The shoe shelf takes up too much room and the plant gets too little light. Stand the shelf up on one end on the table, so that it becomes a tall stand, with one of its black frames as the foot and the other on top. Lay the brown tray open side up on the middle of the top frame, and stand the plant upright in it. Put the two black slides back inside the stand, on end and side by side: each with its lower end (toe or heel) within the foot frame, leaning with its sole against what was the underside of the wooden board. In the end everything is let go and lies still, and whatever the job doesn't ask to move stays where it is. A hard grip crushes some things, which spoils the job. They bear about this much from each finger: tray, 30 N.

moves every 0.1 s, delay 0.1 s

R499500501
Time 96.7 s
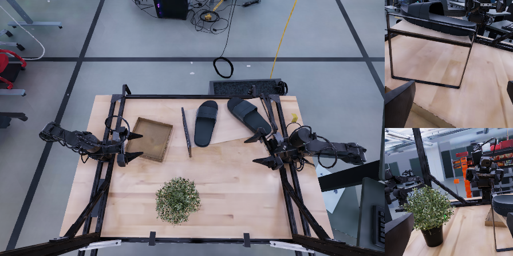C565 R552676304403490479478519596080 L443688317597520516520480404080

R498498504502502497500
R495496509504504495500
R492495513505505492500
R489494517506506490500
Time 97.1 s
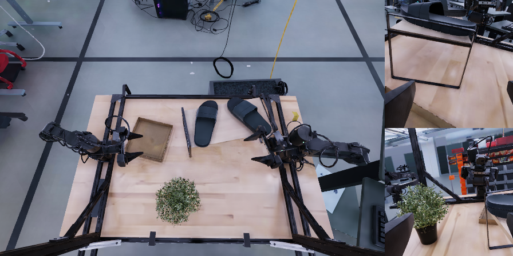C565 R551674307401497484484516597080 L443688317597520516520480404080

R486493521507507488500
R483494526507508487500
R481495531507508486500
R479497534506507485500
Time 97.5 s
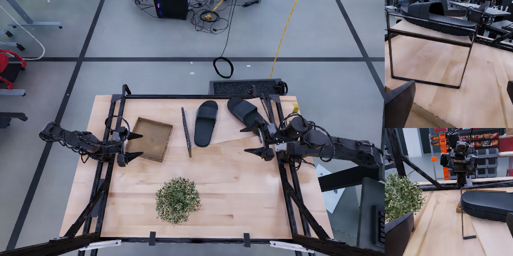C565 R544672317401516495496508600080 L443688317597520516520480404080

R477500538505507484500
R477503541504506484500
R479506542503505485500
R481509542502505486500
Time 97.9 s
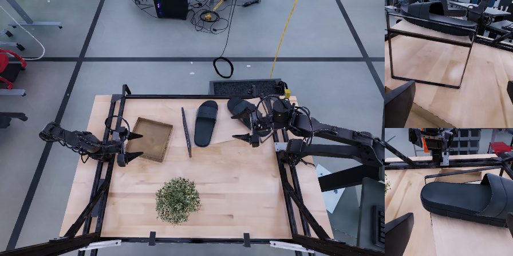C565 R535674333408539505506502600080 L443688317597520516520480404080

R483510541501504487500
R486511538500503489500
R490511532500502491500
R493510523499502494500
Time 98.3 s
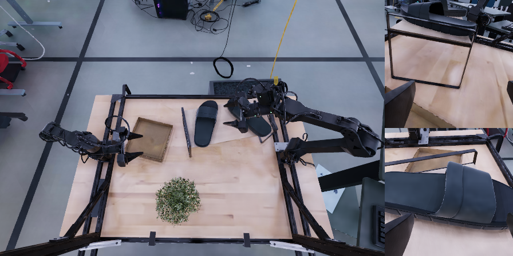C565 R530678348415552509511500599080 L443688317597520516520480404080

R496506514500501496500
R499503506
R500500502
hold
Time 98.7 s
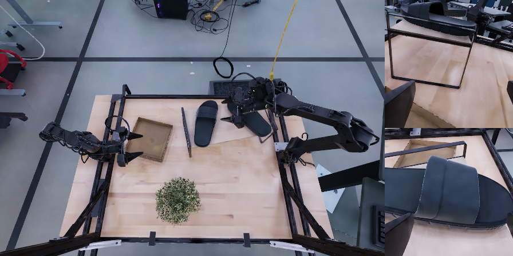C565 R529679352417555510512499599080 L443688317597520516520480404080

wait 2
R494503500
R489506500
R487506500499499500500
R488505500
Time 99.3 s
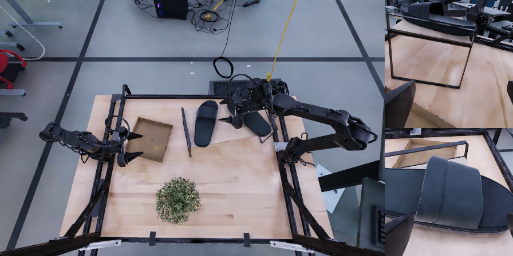C565 R525681351417556509511500599080 L443688317597519516520480404080

R492503500
R493504500
R493504501
R493505501
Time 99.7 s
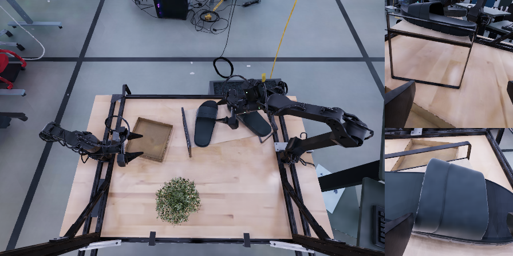C565 R522683351417556508510500599080 L443688317597519516520480404080

R493503501
R494504501
R495503501
R495503501
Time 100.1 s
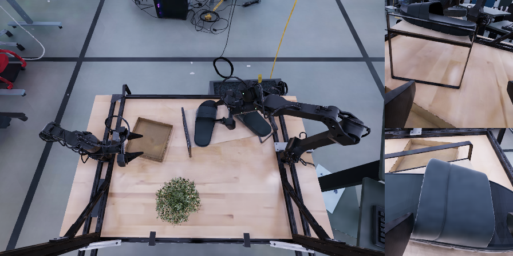C565 R520684352417556508510500599080 L443688317597519516520480404080

R496503501
R496503501
R496502501
R497502500
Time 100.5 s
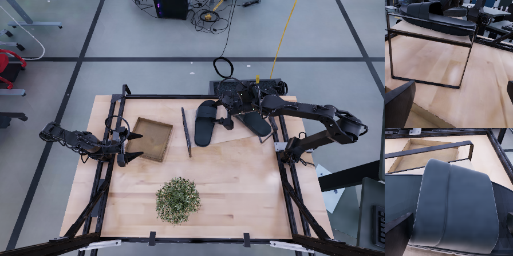C565 R518686352417556508510500599080 L443688317597519516520480404080

R497502500
R497502501
R496503501
R496502502
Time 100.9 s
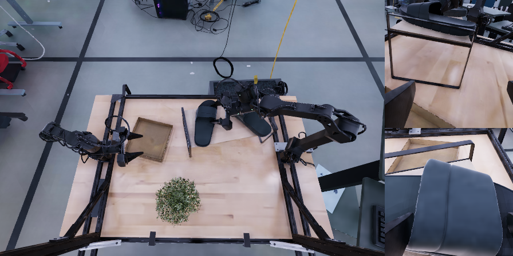C565 R517686352417556508510500599080 L443688317597519516520480404080

R495503500
R496502501
R496502501
R498501501
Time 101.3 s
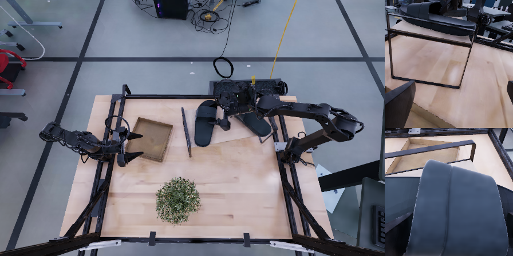C565 R515687352417556508510500599080 L443688317597519516520480404080

hold
hold
hold
R500500500500500501460
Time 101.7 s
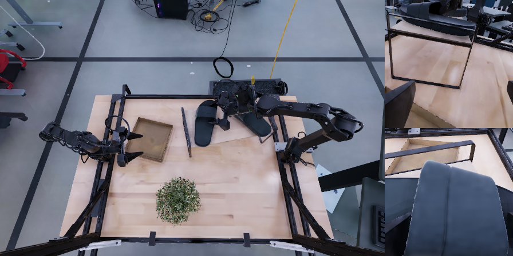C565 R515687352417556508510500599080 L443688317597519516520480404080

R499500500500500501460
R500501499500500500460
R500501500500500500460
R500501500500500500460
